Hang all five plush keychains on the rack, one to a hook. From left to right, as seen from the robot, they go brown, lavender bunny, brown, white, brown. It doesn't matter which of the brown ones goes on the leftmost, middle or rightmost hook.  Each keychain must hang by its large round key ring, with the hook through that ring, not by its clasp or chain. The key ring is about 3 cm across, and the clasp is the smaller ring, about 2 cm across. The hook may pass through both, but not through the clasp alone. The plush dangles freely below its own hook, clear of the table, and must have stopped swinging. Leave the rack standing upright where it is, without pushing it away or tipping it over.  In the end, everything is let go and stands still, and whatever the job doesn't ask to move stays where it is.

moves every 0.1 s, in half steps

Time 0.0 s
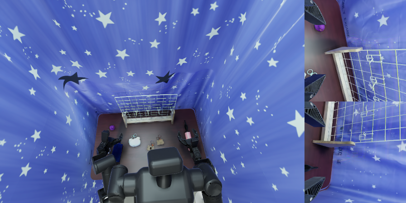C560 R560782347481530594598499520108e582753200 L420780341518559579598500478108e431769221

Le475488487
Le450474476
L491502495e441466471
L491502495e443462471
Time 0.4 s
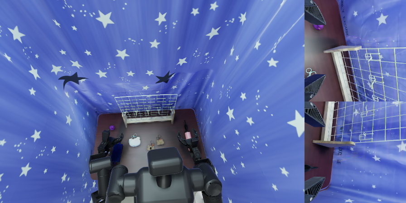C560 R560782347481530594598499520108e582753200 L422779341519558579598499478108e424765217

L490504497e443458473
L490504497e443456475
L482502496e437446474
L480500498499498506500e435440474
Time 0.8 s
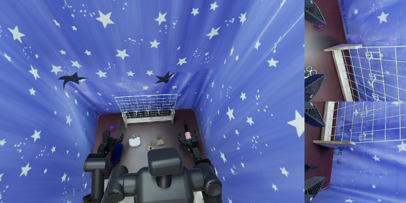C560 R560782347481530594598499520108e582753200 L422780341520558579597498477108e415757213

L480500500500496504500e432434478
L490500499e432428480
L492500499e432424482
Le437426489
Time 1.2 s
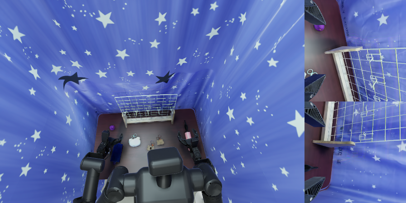C560 R560782347481530594598499520108e582753200 L421780341518558579597500477108e406748209

hold
hold
L500496502
L500496502
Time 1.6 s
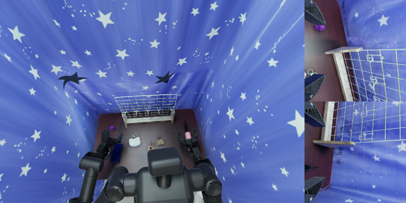C560 R560782347481530594598499520108e582753200 L420780341518559579598500478108e402743209

hold
hold
R510488501498494500500 L514512498496500502460
R520474502498490500500 L529524493492498503460
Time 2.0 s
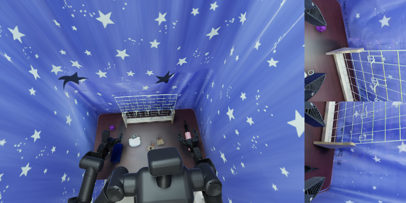C560 R561781347478530593597500523108e585753201 L421782340516561578598500480097e401743210

R540456505498484498500e579478515 L552538490484498502460
R546448503496478498500e594470521 L561544491482498502461
R542458505497482494500 L551530496488502503477
R536464504499488494500 L549534498486500500487
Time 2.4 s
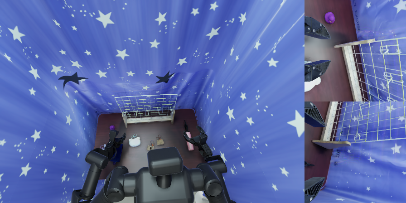C560 R567773347468533589594500534108e596749204 L429789338514569571598500481054e400747216

R530466504498488498500 L551544498482498502500
R532464506498488498500e542484517 L555546498482498502500
R522478505500494498500e531486512 L552548504482498502500
R512494503 L551554508482498502500e500522570
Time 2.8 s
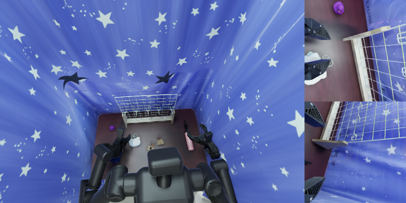C560 R572767348461534586591500541108e603747206 L439800337509579561599500485050e403756230

L549550510482498500500e492510568
L541556511480498502500
L538558519480498502500
L536554520482498500500e510514568
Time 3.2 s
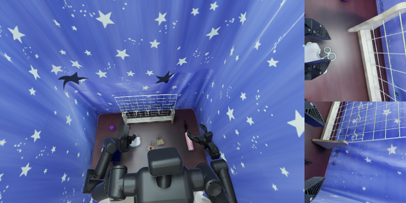C560 R572768348461534586591500541108e603747206 L447812340507587549599499487050e405760243

L523532513490500501500e495498542
L511528511492500503500
Re510490501 L511528513492498501500
Re512490499 L512528516494498499500
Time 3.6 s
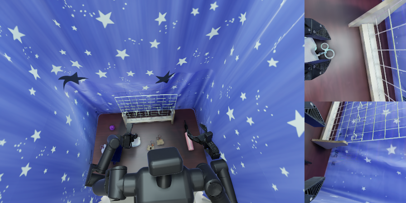C560 R572767348461534586591500541108e604746206 L449818343506590544599500488050e406761250

L509522513494500499500e495494524
L507518509e491490523
L503514508
L504512504496500502500
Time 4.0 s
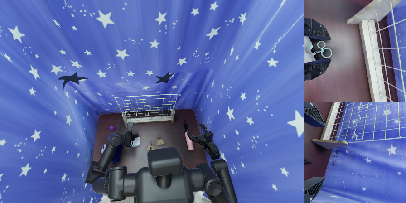C560 R572768348461534586591500541108e604746206 L450821345506591542599499488050e406760254

L504512504
L505512507496498500500
L505512505
L504508502e493492509
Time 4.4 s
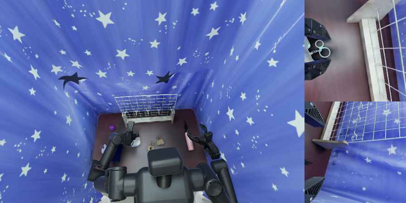C560 R572768348461534586591500541108e605745206 L451823346505592540599499489050e407761256

Re510492501 L502504500e489490507
Re510492501
hold
hold
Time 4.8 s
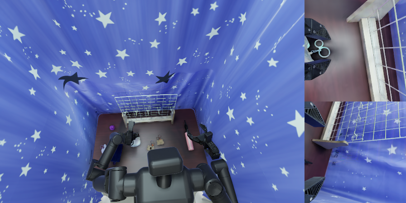C560 R572768348461534586591500541108e606744206 L451824346505592540599499489050e406760257

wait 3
L502512500490502501492
L504522502484502502492
L505522509484502502494
L505518507486502502500
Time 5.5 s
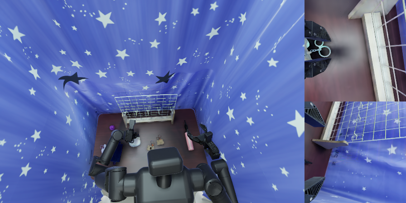C560 R572768348461534586591500541108e606744206 L451828346504595530599499488043e408760263

L503512506490502501500e498486536
L504510502494502501500e489484525
L498512498494502503500
L500514496494502501500
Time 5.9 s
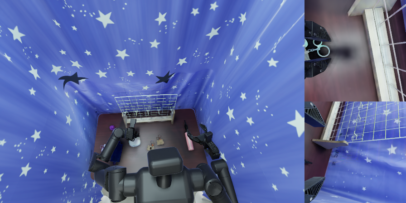C560 R572768348461534586591500541108e606744206 L452830346504597525599499487043e408758268

L500512496494500499500
L502506498
Le495494505
Le494494503
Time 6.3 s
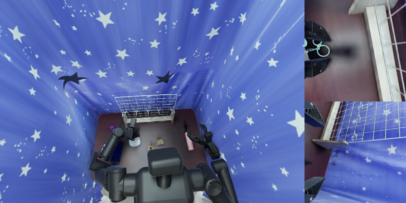C560 R572768348461534586591500541108e606744206 L452831346504597523599499487043e408758270

hold
hold
hold
L502500500500500500472
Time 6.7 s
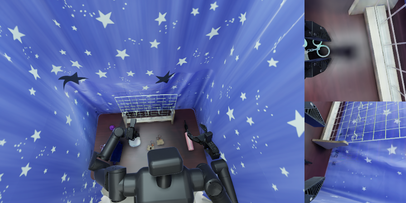C560 R572768348461534586591500541108e606744206 L452831346504597523599499487040e408757270

L502500500500500500472
L500502498500500500478
L500502498500500500486
L500502498500500500486
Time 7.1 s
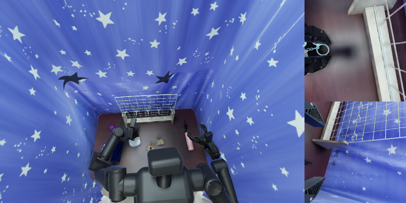C560 R572768348461534586591500541108e606744206 L452831346504597523599499487030e408757270

L500502498500500500486
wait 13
L499494488
L501486478502500500490
L502466470512500499490
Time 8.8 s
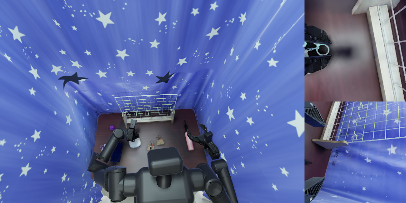C560 R572768348461534586591500541108e606744206 L452829343504597524599499487030e406757266

L502448466520498498490
L508428465529498497490
L516414468535498496490
L531408479537498494490
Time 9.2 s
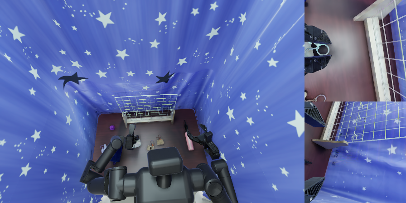C560 R572768348461534586591500541108e606744206 L455815337505590544599500489030e400755251

L541410491537498496490
L555418509537498496490
L564424518537496494490
L576434525535498494490
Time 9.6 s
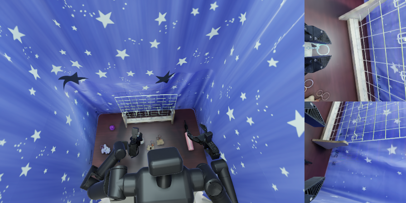C560 R572768348461534586591500541108e606744206 L465799340505575566600500491030e403758243

L581442528535498494490
L577450529533498496490
L572458525529500495490
L558466521523500497490
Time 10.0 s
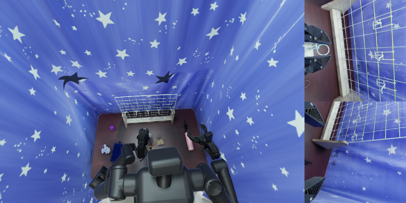C560 R572768348461534586591500541108e606744206 L479790346506558581600500493030e412765242

L556468523523500497490
L559466531527498497490
L555472525523500497490
L555472525523500497490
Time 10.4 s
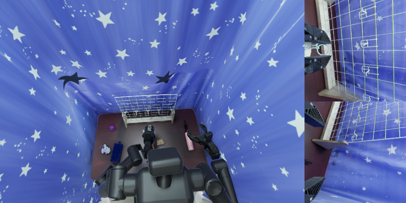C560 R572768348461534586591500541108e606744206 L488784351506545589600500494030e418769244

L555466533526498499490
L553472528522500499490
L559464533527500497490
L563452544532496498490e557518529
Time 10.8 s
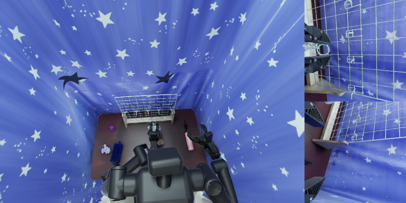C560 R572768348461534586591500541108e606744206 L500775359504524597600500496030e427772249

L560448541530498500490e557516533
L546448538526498499490
L525456531518498500490
L513462524510500499490
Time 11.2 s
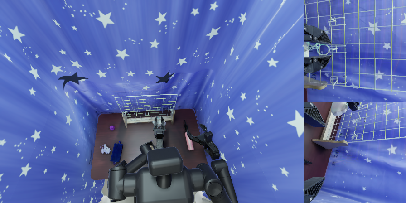C560 R572768348461534586591500541108e606744206 L508766365503509600600500497030e435774254

L502476514
L499488508
L496496504
L496496504
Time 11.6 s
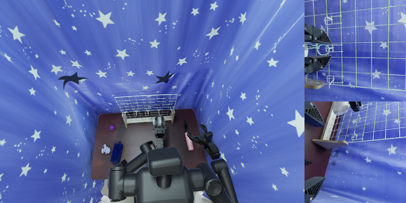C560 R572768348461534586591500541108e606744206 L508765366504508600600500496030e435774256

L496496504
L496496504
L498496504
hold
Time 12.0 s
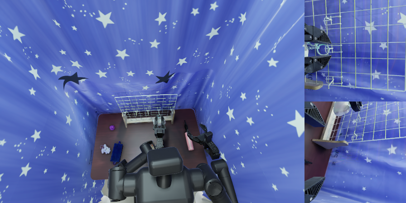C560 R572768348461534586591500541108e606744206 L508764366503508600600500497030e435774256

hold
hold
hold
L498500514
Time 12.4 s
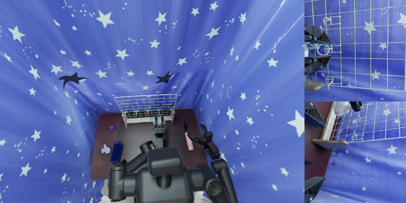C560 R572768348461534586591500541108e606744206 L508764367503508600600500497030e436774256

L499500526
L498498520
L498504518
L500510518
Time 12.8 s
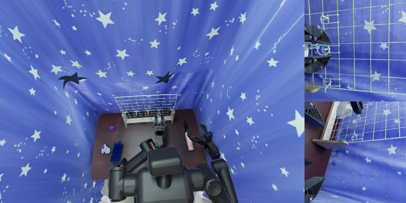C560 R572768348461534586591500541108e606744206 L508765371503508600600500497030e436774258

L498508516e494494519
L501508512e492494519
L501508510
L501512506
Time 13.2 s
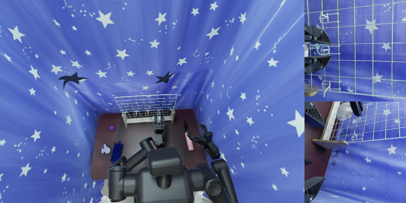C560 R572768348461534586591500541108e606744206 L507766373503507600600500497030e436773261

L501512506
L501512508
L501510506
L502506504e495496511
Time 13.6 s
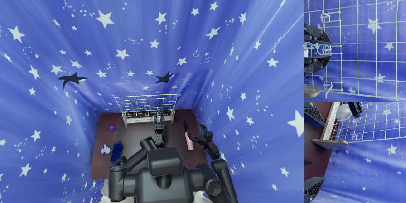C560 R572768348461534586591500541108e606744206 L507768375503508600600500497030e436773262

Le493496511
hold
hold
L500502496
L500502498
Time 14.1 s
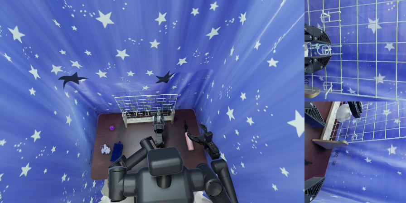C560 R572768348461534586591500541108e606744206 L507768375503507600600500497030e435773263

hold
hold
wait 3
L500500498500500500521
L500500498500500500521
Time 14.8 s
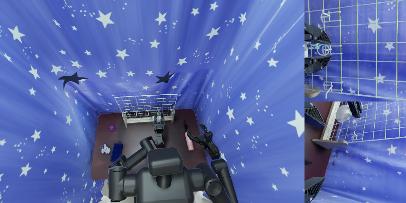C560 R572768348461534586591500541108e606744206 L507768375503508600600500497037e435773263

L500500500500500500517
L500500500500500500507
hold
hold
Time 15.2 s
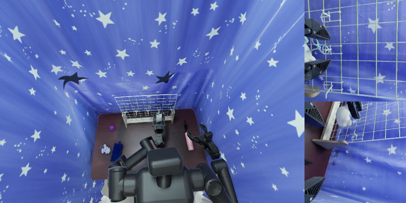C560 R572768348461534586591500541108e606744206 L507768375503508600600500497049e435773263

hold
hold
L500500486
L500500470
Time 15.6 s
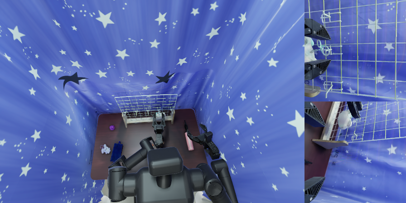C560 R572768348461534586591500541108e606744206 L507768373503507600600500497049e434773262

L502508446498508500500
L504512432498514500500
L502510452498510500500
L505518458488514503500
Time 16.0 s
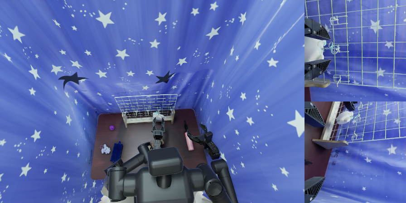C560 R572768348461534586591500541108e606744206 L508770363510510599599500490049e427772256

L505526454477522503500
L501530458473522505500
L498526470471516505500
L499528476471516507500
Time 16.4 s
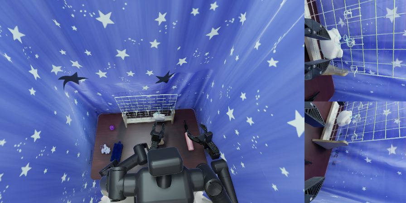C560 R572768348461534586591500541108e606744206 L509778354524531592597499475049e420769255

L498528480471516509500
L498530486473516511500
L497528492473514509500
L499530494473514511500e517504528
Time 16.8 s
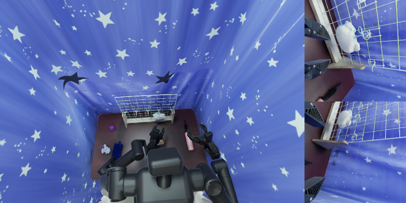C560 R572768348461534586591500541108e606744206 L510786349532553579593499463049e420768259

L498532496472516513500e524504533
L496536500474516513500
L494536501474514513500
L496538502472514515500
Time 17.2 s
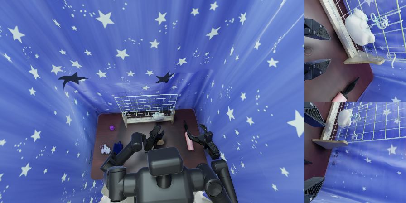C560 R572768348461534586591500541108e606744206 L511795346535571561588499452049e424768268

L498538502474514517500
L497540506474510519500
L498544502472508519500e513468576
L500546500470506519500e506460581
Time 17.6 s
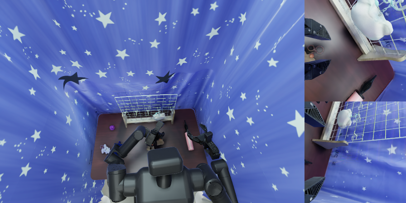C560 R572768348461534586591500541108e606744206 L511803344530586542584498445049e430764281

L494550503471502523500
L498550502471500523500
L500548500472500519500e522456567
L498530504482500512500e504458553
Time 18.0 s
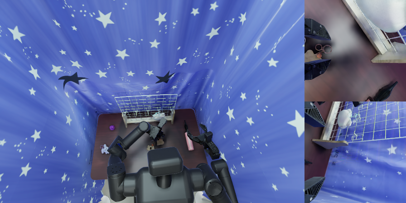C560 R572768348461534586591500541108e606744206 L511813343518595524584498445049e434757293

L493524507491500511500
L496526502491500509500
L500524500491500507500e501474526
L500518502493500505500e492470529
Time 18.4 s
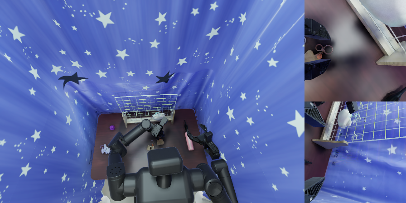C560 R572768348461534586591500541108e606744206 L511817343514598518584498445049e435753298

L493516505497500506500
L496516502496500504500
L498514500496500504500e500478518
L500512502496500504500e499472524
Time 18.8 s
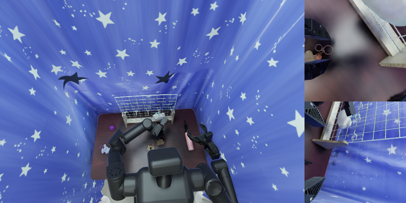C560 R572768348461534586591500541108e606744206 L511820343512598514584498445049e435749302

L495512505
L496508504
hold
hold
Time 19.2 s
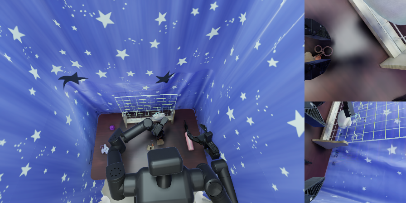C560 R572768348461534586591500541108e606744206 L510821343510598514584499445049e435748303

hold
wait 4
L502518500498500502500
L502530500
L500524498
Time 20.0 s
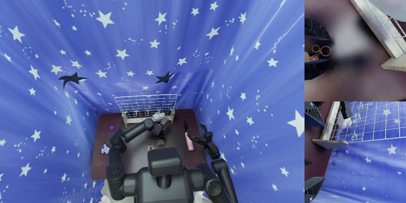C560 R572768348461534586591500541108e606744206 L510825344510599513584499446049e437748303

L498522496
L500522496e498496504
L501520494e498494504
L496514500
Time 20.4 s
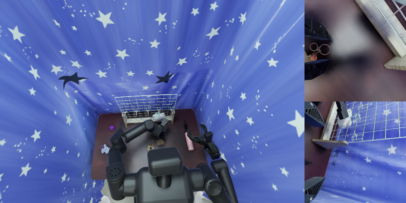C560 R572768348461534586591500541108e606744206 L511828343510599513584499445049e437748303

L496512500
L496512498
L495514495
L495514495
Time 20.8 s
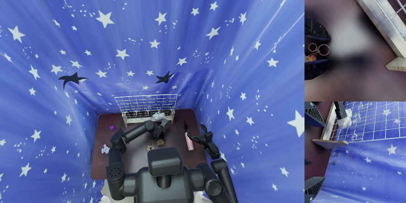C560 R572768348461534586591500541108e606744206 L510831343510599513584499445049e437748303

L495510495
L496504498
hold
hold
hold
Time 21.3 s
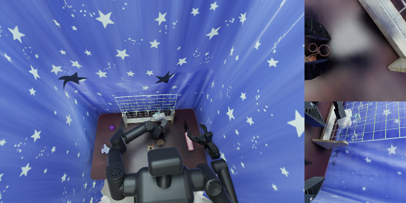C560 R572768348461534586591500541108e606744206 L510831342510599513584499445049e436749303

L498502500500502500465
L498502500500502500465
L498502500500500502473
L498500498500500502487
